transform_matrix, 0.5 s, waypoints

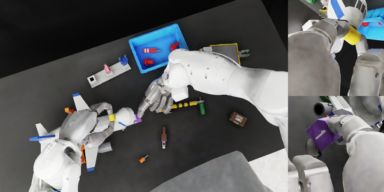R 372 31 90, -64 77 1, 1 0 100, 26, tips -41 -82 195, -39 -118 196, -19 -80 96, 0 -82 92, 20 -87 81. L 384 116 183, -4 -64 -77, 100 -6 0, 15, tips -39 89 192, -39 112 195, -17 78 100, 1 80 93, 21 83 84. Camera 256 60 998, 19 -7 -98, -35 -94 0
right matrix: -0.770 0.014 -0.637 0.372 -0.637 -0.004 0.770 0.031 0.008 1.000 0.012 0.090; gripper: 0.026; thumb: -0.041 -0.082 0.195; index: -0.039 -0.118 0.196; middle: -0.019 -0.080 0.096; ring: 0.000 -0.082 0.092; little: 0.020 -0.087 0.081
left matrix: 0.042 0.998 -0.038 0.384 0.769 -0.057 -0.636 0.116 -0.637 -0.002 -0.771 0.183; gripper: 0.015; thumb: -0.039 0.089 0.192; index: -0.039 0.112 0.195; middle: -0.017 0.078 0.100; ring: 0.001 0.080 0.093; little: 0.021 0.083 0.084

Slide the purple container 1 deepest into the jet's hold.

right matrix: -0.794 0.000 -0.608 0.374 -0.608 0.016 0.794 0.040 0.010 1.000 -0.013 0.091; gripper: 0.000; little: 0.020 -0.088 0.081
left matrix: 0.043 0.998 -0.037 0.384 0.770 -0.057 -0.636 0.115 -0.637 -0.001 -0.771 0.184; gripper: 0.010
